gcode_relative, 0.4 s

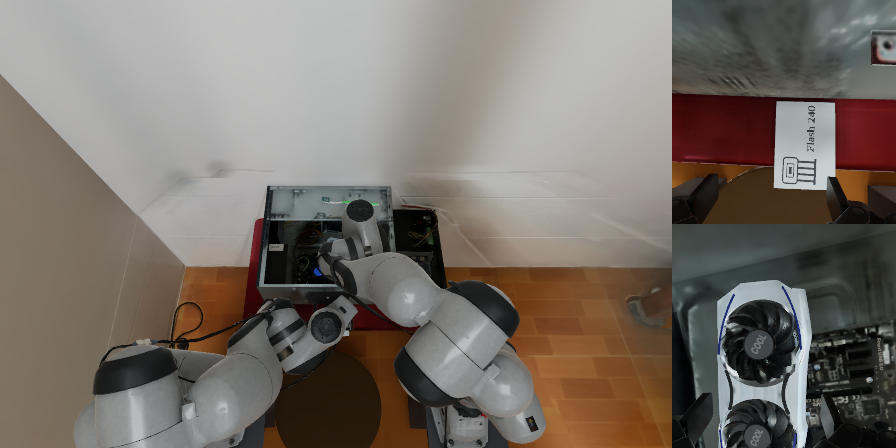R 411 -46 87, 9 -1 -100, -97 21 -10, 89. L 177 39 67, 24 0 -97, 1 -100 0, 89. Camera -89 17 1222, 48 0 -88, 0 -100 0

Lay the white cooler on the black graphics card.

T1 G91 G1 X0.4 Y-0.3 Z-4.4 A-0.1 B0.2 C0.2 S89.6
T2 G91 G1 X0.0 Y0.0 Z0.0 A0.0 B0.0 C0.0 S89.3
